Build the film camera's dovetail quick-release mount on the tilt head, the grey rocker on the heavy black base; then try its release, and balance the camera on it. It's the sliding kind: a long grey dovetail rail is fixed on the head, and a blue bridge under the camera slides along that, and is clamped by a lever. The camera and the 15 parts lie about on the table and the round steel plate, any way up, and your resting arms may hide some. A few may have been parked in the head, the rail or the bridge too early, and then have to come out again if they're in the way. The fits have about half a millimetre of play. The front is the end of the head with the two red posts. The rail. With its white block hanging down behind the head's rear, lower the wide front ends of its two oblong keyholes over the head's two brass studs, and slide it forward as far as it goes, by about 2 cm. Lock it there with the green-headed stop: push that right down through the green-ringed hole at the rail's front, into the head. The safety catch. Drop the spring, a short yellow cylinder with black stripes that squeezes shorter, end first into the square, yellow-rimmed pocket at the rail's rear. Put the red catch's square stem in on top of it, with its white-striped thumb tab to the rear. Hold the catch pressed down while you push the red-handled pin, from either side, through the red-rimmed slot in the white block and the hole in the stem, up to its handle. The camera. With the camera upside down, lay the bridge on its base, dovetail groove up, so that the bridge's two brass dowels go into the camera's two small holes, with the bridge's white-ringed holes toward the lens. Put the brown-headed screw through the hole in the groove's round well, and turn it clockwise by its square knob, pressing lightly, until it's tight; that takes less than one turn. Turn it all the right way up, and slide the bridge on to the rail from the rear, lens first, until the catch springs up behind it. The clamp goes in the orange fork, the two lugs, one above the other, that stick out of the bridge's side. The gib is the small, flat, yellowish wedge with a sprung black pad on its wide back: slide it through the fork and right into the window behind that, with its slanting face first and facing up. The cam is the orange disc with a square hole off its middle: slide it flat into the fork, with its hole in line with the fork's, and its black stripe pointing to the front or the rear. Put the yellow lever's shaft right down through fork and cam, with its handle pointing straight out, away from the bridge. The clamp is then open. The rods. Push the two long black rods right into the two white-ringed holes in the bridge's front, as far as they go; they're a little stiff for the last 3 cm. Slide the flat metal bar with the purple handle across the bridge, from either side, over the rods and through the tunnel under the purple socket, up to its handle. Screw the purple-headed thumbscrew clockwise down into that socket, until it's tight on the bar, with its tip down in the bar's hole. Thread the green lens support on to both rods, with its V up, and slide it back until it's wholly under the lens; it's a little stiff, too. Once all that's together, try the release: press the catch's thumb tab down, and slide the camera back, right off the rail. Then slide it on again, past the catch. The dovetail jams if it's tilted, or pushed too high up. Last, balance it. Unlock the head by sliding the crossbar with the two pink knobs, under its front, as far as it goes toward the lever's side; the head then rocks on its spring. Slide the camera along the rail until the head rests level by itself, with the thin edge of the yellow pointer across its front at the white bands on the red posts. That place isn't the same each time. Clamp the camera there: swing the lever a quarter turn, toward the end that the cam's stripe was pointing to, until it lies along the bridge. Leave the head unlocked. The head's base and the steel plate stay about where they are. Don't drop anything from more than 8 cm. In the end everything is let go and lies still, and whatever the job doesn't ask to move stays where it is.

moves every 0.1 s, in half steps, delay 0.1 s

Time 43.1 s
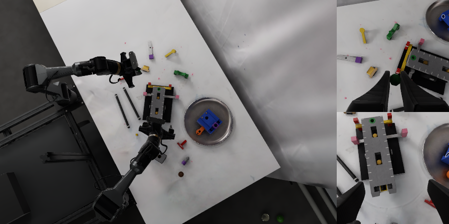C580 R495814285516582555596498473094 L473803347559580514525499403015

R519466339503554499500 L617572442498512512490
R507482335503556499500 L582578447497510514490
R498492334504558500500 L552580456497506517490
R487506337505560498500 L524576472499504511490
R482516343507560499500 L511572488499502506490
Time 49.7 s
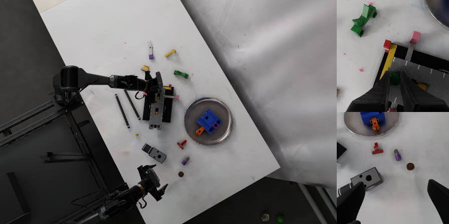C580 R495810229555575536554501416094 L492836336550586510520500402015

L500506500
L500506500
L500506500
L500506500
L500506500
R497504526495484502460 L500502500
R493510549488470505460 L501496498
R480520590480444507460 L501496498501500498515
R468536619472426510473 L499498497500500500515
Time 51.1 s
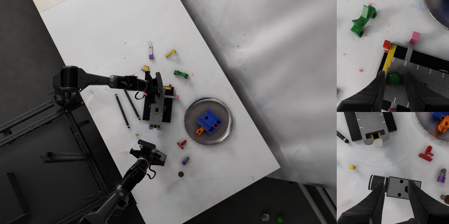C580 R484822261520589542596492472034 L492836336551586511520500402029

R394592588471422511500 L459426504500498496500
R406588558473436512500 L442418523501496494500
R417584534475450511500 L424416538499492493500
R444578519483470509500 L399420554499490493500
R466576516490486506500 L384424557502488492500
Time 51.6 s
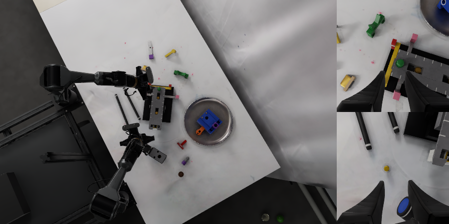C580 R465839275496596527598499519034 L482820339555582512523500403029

R486550513498494503500 L371436552502486492500
R494530506 L362444547501486494500
R495516502 L353460537501486494500
R494512499 L349472528503486495500
R495512497 L353492517503486495500
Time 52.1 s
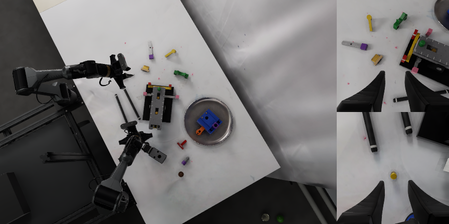C580 R463845277493596526597500524034 L455807350560578520533499405029

R495512497 L358504508503486495500
R495512497 L381514500502490497500
R495512497 L403518494502492497500
R495512497 L442512493
R495510497 L472506493
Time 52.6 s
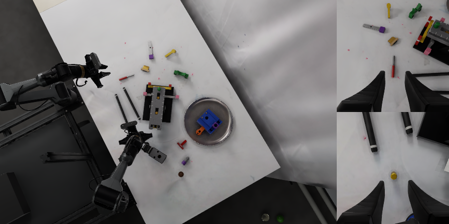C580 R463846277493596525597501524034 L430808352561574528541500409029

R497506498 L489500496
L493500496
L495502497
L496502495
L496502495
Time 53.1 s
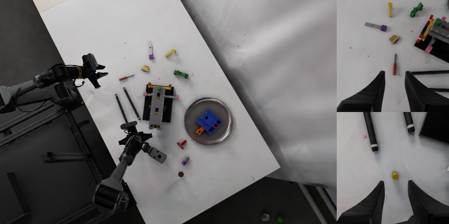C580 R462847277493597525597501524034 L428808352561574528541501409029

L496502495
L495502497
L495502497
L495502497
L495500497
L495500497
L497500496
L497500496
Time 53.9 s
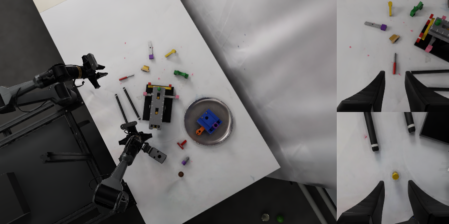C580 R462847276493597525597501524034 L428809351561574528541500409029

hold
hold
hold
hold
hold
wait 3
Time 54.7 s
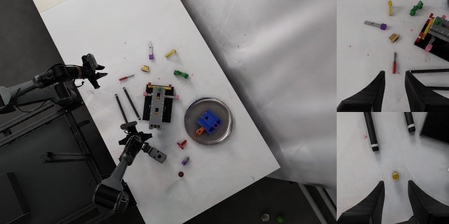C580 R462847276492597525597501524034 L427809351561574528541500409029

hold
R500512504
R498522508
R500526509
R499518506
R500514504
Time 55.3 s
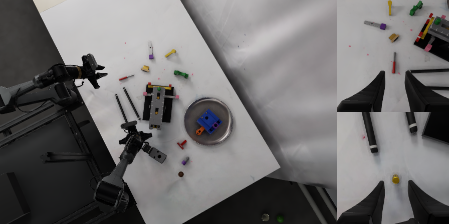C580 R462850277492597525597502524034 L427809351561574528541500409029

R500514504
R499516506
R499516506
R499516506
R500512504
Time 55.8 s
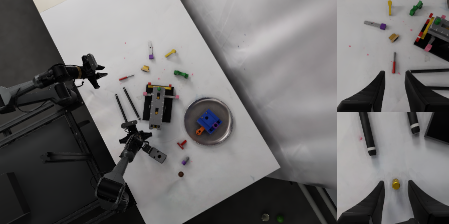C580 R462854278492597525597501524034 L427809351561574528541500409029

R499506502
hold
hold
hold
R500500500501500498474
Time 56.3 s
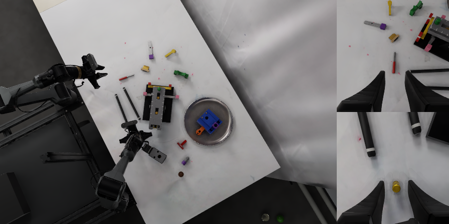C580 R462855279492597525597501524034 L427809351561574528541500409029

R500500500501500498474
R502500501500502500487
hold
hold
hold
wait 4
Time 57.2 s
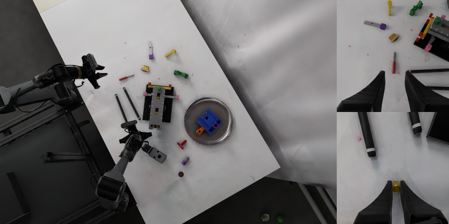C580 R462855279493597525597501524011 L427809351561574528541500409029

R500476500
R500454500
R514430519506502497500
R529418539515504494500
R558402555516516495500
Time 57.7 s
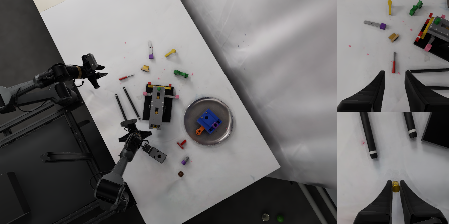C580 R462849280493596526597501523011 L427809351561574528541500409029

R580390563514524496500
R596390549508532498500
R603398530500536500500
R591440498489536503500
R576474474480534507500
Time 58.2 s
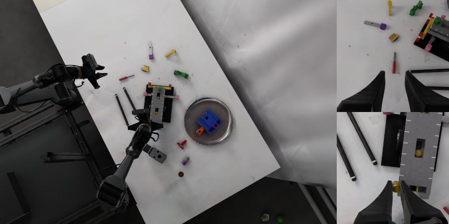C580 R479828292501594534600498504011 L427809351561574528541500409029

R545518472483522506500
R522548480488510505500
R507540492
R505522496
R504504500
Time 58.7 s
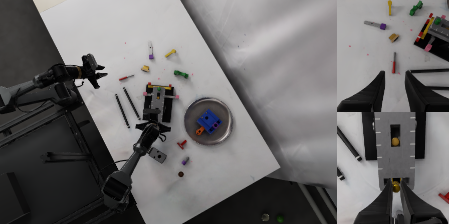C580 R486832289501597525600502491011 L427809351561574528541500409029

R504500500
R504500500
R504498500
R504500500
R503500499
hold
R503500499
R504498500
R504498500
R503500499
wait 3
R503498499
R503498499
hold
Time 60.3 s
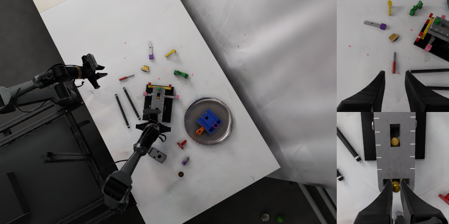C580 R487832289501597525600501492011 L427809351561574528541500409029

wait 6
R500504500503502499500
R502510501
R502512501501504498500
R502506501
hold
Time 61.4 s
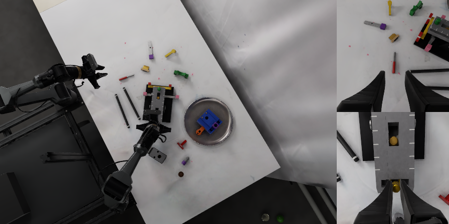C580 R487834289502597526600500491011 L427809351561574528541500409029

hold
hold
R497504501
R497506501
R497508501
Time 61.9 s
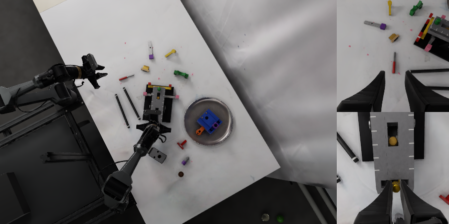C580 R487834289502597526599500490011 L427809351561574528541500409029

R500510500499502502500
R500510500
R497510501
R497512501
R497510501
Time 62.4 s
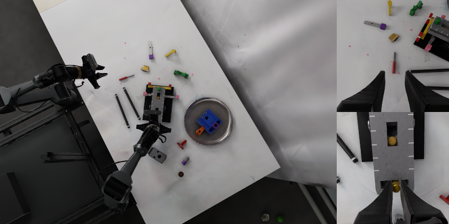C580 R487835289503596526599500490011 L427809351561574528541500409029

R497508501
R497508501
R497508501
R497508501
R497508501
R497508501
R498506499
hold
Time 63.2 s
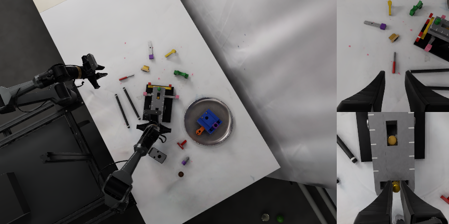C580 R487836288502597526599501489011 L427809351561574528541500409029

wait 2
R497504501
R497506501
R499508502
R499508502
R496504503
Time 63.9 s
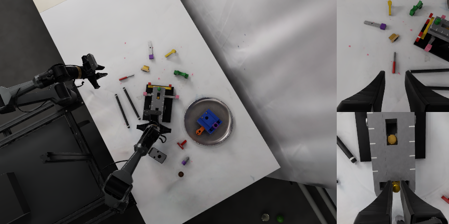C580 R487837288502597526599501489011 L427809351561574528541500409029

R497502501
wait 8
R499502502
R499504502
hold
hold
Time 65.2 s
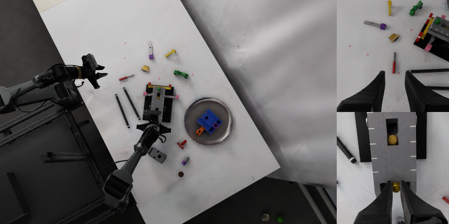C580 R487838289502597526599501489011 L427809351561574528541500409029

R498502499502500501515
R498500499502500501515
R500500500500500500509
hold
hold
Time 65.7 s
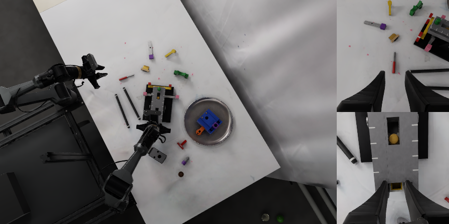C580 R487838289502597526599501488025 L427809351561574528541500409029

R502496501
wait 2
R503484495
R503470490
R503454486
R502440485
R504452489
R506470490
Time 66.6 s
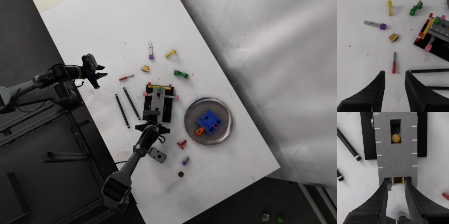C580 R486833288501597526599502489025 L427809351561574528541500409029

R507484492
R507488492
R508488493
R508488493
R508488493
R506488494
R506488494
R505490496
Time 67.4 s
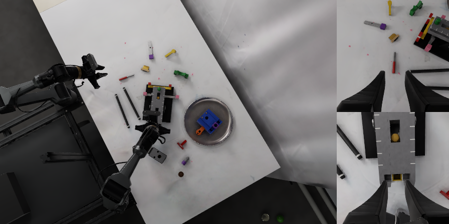C580 R486831287501597526599502489025 L427809351561574528541500409029

R506492497
R505492496
R504492497
R503494499
R503496499
R503494499
R503494499
R503496499
R503496499
R503496499
R503496499
R503496499
R501496498
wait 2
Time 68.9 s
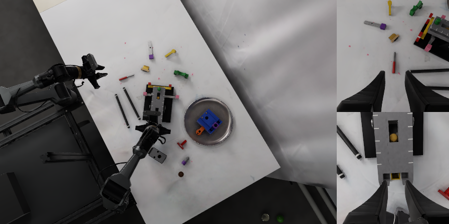C580 R487830287502597526599501489025 L427809351561574528541500409029

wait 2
R525504491506512494513
R550510484510524487513
R589516467522546478507
R619520454530560471500
R634518435546570466500
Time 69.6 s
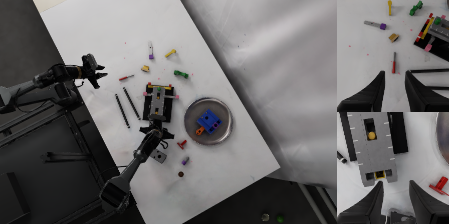C580 R495832282513594530596495473037 L427809351561574528541500409029

R637516423555574462500
R605520419560566470500
R573522422564554480500
R538536452544532490500
R517548482526516498500
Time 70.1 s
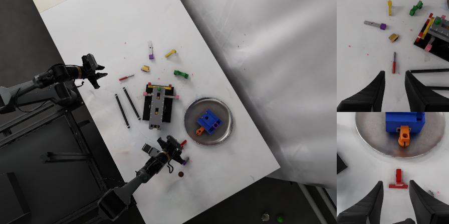C580 R518838264549575544571495430038 L427809351561574528541500409029

R506538501512504500500
R502526501
R500514500
R500510500
R498512499
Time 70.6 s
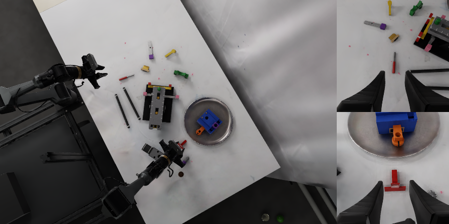C580 R519842263552571548568500427038 L427809351561574528541500409029

R498512499
R497512501
R497512501
R496512500
R497512501
R497512501
R497512501
R497510501
R497510501
R497512501
R497512501
R497510501
R497510501
R497510501
R497510501
R497510501
R498510499
R498508499
R498504499
hold
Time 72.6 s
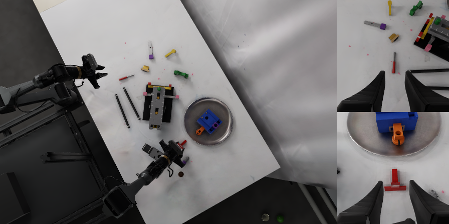C580 R519843263551571548568501427038 L427809351561574528541500409029

hold
R503512504
R506522506
R507526508
R506516506
R507512508
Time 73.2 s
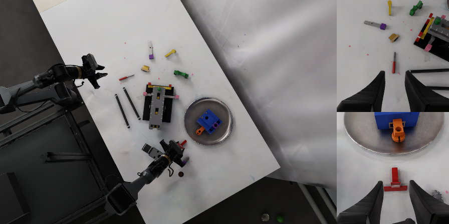C580 R520846264551572548568501426038 L427809351561574528541500409029

R507510508
R509512509
R509510509
R509510512
R509504512
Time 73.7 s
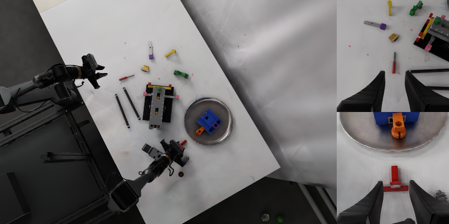C580 R520850264550572548567501426038 L427809351561574528541500409029

R509498509
R507494508
R505494507
R505494507
R505494507
R505494507
R505494507
R505494507
R503496506
R503498504
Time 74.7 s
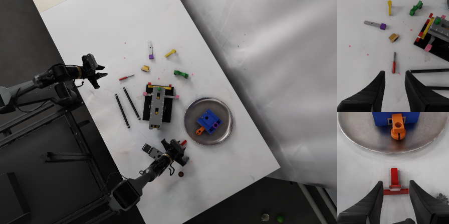C580 R521850265551571548567501426038 L427809351561574528541500409029

hold
hold
R499500502500500500468
R499500502500500500468
R499500502500500500482
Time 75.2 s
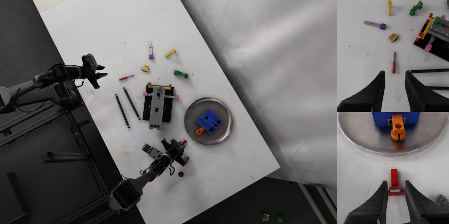C580 R521850265551571548567501426020 L427809351561574528541500409029

R499500502500498500491
R499500502500498500491
R500500500500500500491
hold
hold
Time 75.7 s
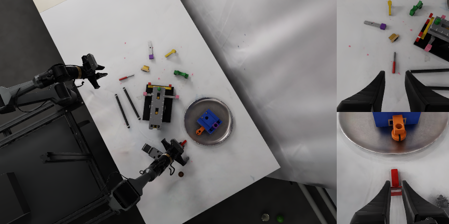C580 R521850265551571548568501426016 L427809351561574528541500409029

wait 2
R500478500
R500456500
R505436503514516508490
R510424506527532513490
R504430505543554531490
R494440503550568546490
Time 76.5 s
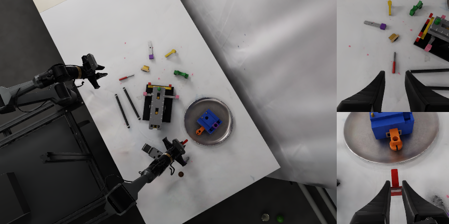C580 R523842266553569548559510420016 L427809351561574528541500409029

R482452504557576559490
R471460507560578565490
R461466513560576570490
R453468515560574572490
R445468520558570576490
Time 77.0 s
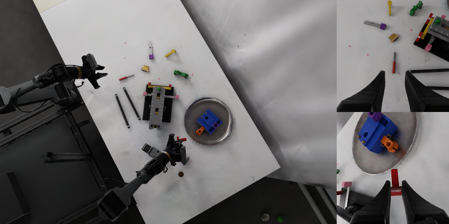C580 R519834267550572548500555417016 L427809351561574528541500409029

R440468526557568578490
R432466531557564579490
R428464535556564584490
R421462539553560586490
R415458542551558590490
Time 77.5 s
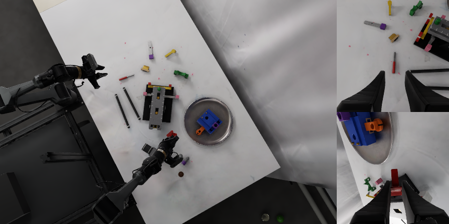C580 R507828273535576555433562458016 L427809351561574528541500409029

R409456544549554593490
R405456543546550594490
R414474532535542586490
R419492522523532574490
R445522508512518548490
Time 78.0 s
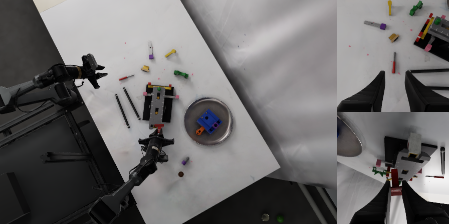C580 R492822281514572568401516504016 L427809351561574528541500409029

R463544500505508528490
R478536499502500513490
R487522499499498506490
R491508500
R491506500
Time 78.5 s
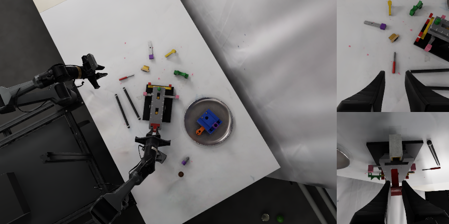C580 R487827282508571570401501510016 L427809351561574528541500409029

R492504498
R492504498
R492504498
R492504498
R492504498
R492504498
R492504498
R492504498
R492504498
R492504498
R494504499
R494502499
R497502498
R497502498
R497502498
R497502498
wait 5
R497506501503502504490
R496510503503506506490
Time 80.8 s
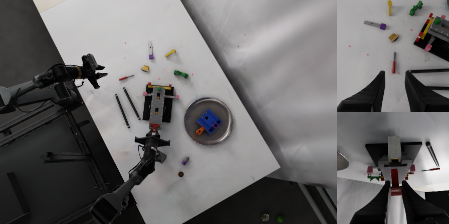C580 R487827282507571570401500510016 L427809351561574528541500409029

R498512503505506507490
R500508504504506505490
R503504504
R503500502
R506500501
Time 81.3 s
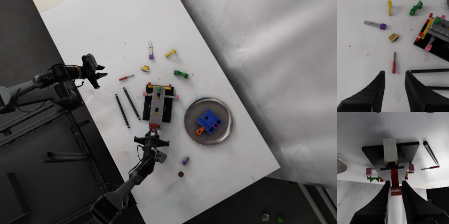C580 R485829282506570571401496513016 L427809351561574528541500409029

R506502501
R506502501
R506500501
R504500500
R504502500
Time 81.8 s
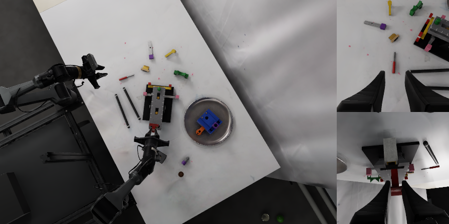C580 R485829282506570571401496513016 L427809351561574528541500409029

R504502500
R506500501
R506500501
R506500501
R506500501
R506500501
R506500501
R506500501
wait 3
R503500502
R505502503499500497490
R505502503
R503500502
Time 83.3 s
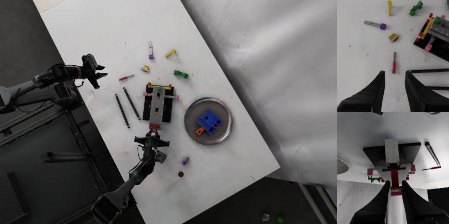C580 R486830282507570571401496514016 L427809351561574528541500409029

R503498502
R501496503
R501496503
R501496503
R501496503
R501496503
R501496503
R501496503
R503496502
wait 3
